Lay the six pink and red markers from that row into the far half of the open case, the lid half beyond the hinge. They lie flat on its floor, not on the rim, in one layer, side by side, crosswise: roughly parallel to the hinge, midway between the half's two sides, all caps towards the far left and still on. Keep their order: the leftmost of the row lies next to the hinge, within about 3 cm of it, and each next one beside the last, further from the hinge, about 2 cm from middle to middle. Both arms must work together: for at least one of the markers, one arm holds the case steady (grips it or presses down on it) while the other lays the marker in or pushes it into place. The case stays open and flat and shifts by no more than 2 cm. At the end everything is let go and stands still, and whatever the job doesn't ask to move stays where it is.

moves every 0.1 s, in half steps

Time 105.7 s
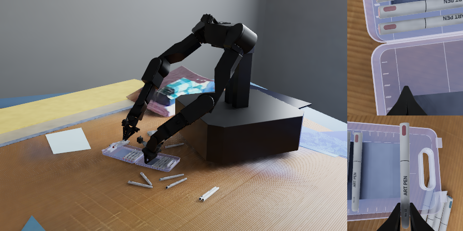C520 R428707702459582460413478544011e476604756 L463721658461590518553506585000e542629642

R500522503 L513510500
R509518502 L513510500
R500512500504498501490 L513510500
R487504497 L513510500
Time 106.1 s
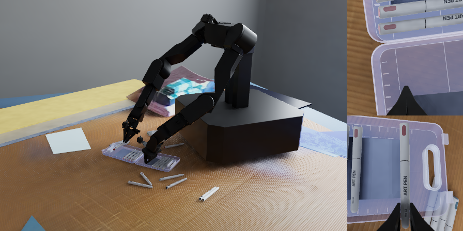C520 R429710701460583461413478543011e478606753 L463721658461590518553506585000e542629642

R487500497 L513510500
R496506499 L513510500
R500512503 L513510500
R503512500 L513510500
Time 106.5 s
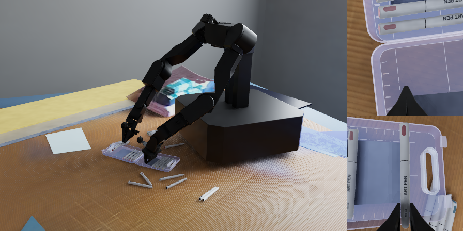C520 R428711700459583461413477543011e479607750 L463721658461590518553506585000e542629642

R505510497 L513510500
R504508498 L513510500
R502508501 L513512500
R503506502 L513510500
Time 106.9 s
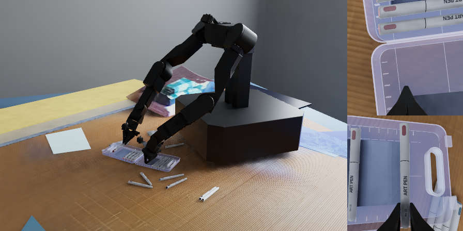C520 R429712700459583461413477543011e480608749 L463721658461590518553506585000e542629642

R500504503 L513512500
R502502501 L513510500
L512512497
L512510497
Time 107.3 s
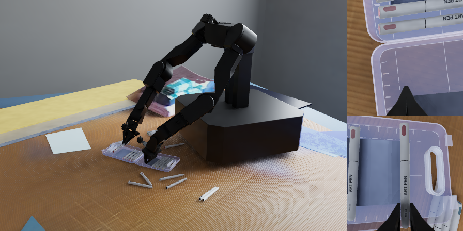C520 R429712700459583462413477543011e480608749 L463721658461590518553506584000e542629642

L512510497
L512512497
L513510500
L514512498
L511510499
L513510500
L512510497
L511510499
R509506492500498503490 L513510500
R518512484 L513510500
R533520478502500501490 L513510500
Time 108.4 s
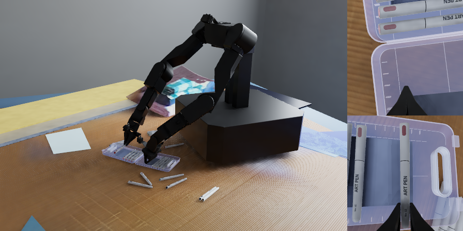C520 R431714698458582462413475542011e481610747 L463721658461590518553506584000e542629642

R528518481502500504490 L513510500
R519510489 L513510500
R513508493 L513510500
R512506492 L512510502
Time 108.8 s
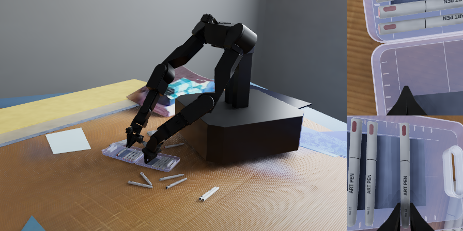C520 R435716696457582463413473542011e484612745 L463721658461590518553506584000e542629642

R517510488 L513510500
R512508492 L513510500
R508506496 L513510500
R502504501 L513510500
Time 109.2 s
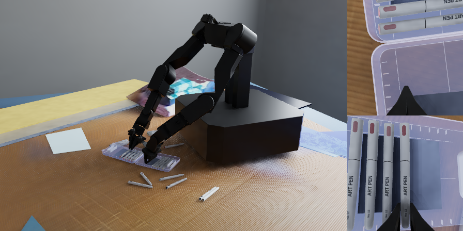C520 R438718694458582462413474541011e485613744 L463721658461590518553506584000e542629642

R500504503 L513510500
R503504500 L513510500
R503504500 L513510500
L513510500
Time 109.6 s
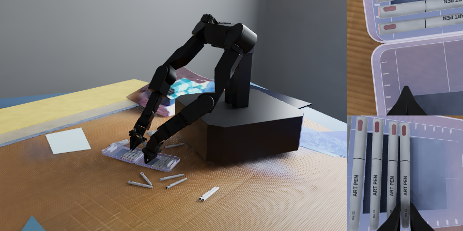C520 R440719693458582462412474541011e486614744 L463721658461590518553506584000e542629642

R495500503 L513510500
R493498505 L513510500
R493500505 L513510500
R495500503 L513510500
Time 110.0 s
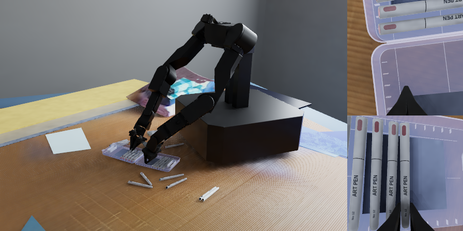C520 R440719693458582462413474541011e486614744 L463721658461590518553506584000e542629642

R493500505 L513510500
R495498503 L513510500
R496498502 L513510500
L513510500
L513510500
L513510500
L513510500
L513510500
R497500500502500501514 L513512500
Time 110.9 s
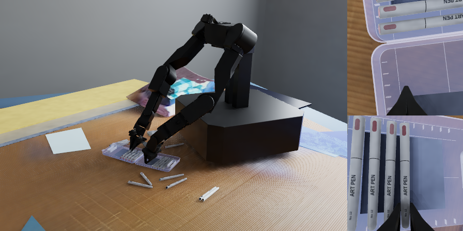C520 R439719694457582462413474541011e486614744 L463721658461590518553506584000e542629642

R499500502502500501507 L513510500
R498498499500500500505 L513512500
L513510500
L512510497
L512512497
R497494490493500502500 L513510500
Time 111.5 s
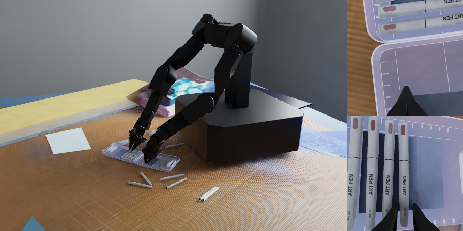C520 R439718694457582462413473541018e486614744 L463721658461590518553506584000e542629642

R495486481486498504500 L512512497
R492476468478496508500 L513510500
R491470460472494513500 L514512498
R478460483484498510500 L512510497
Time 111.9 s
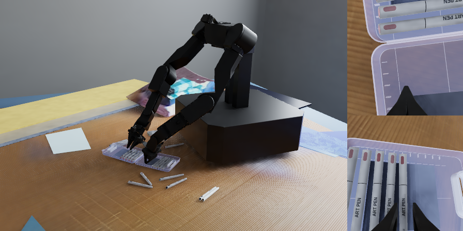C520 R437713688452571449414472542018e485613745 L463721658461590518553506584000e542629642

R464454510498504506500 L511510499
R489454507499506494509 L513510500
R511462509502512488509 L514512498
R556478501500516477505 L511510499
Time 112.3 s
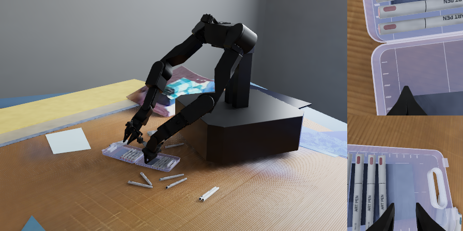C520 R433707692449575457417472549025e479608752 L463721658461590518553506584000e542629642

R581488495502518471500 L513510500
R585496499502516471500 L514512498
R579502507503516474500 L512510497
R561504510501514480500 L511510499
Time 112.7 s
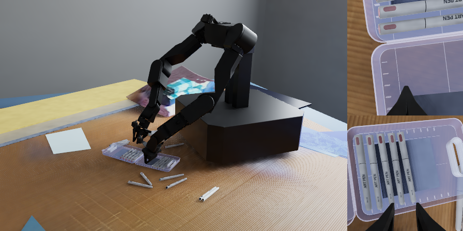C520 R447707695457584468421482559025e478608757 L463721658461590518553506584000e542629642

R564508515503516477500 L513512500
R577512525507522472500 L511510499
R557506509502512481500 L512510497
R555504508502514481500 L514512496
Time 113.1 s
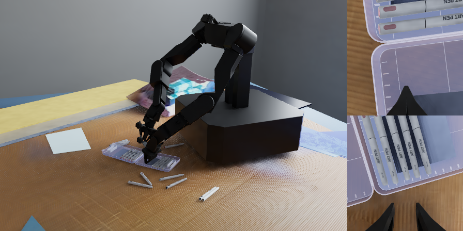C520 R457709699465591478427489568025e478609761 L463721658461590518553506584000e542629642

R558502520507524478500 L512512497
R575504518507524472500 L512510497
R578508521506524469500 L514512496
R572508522507524472500 L512510497
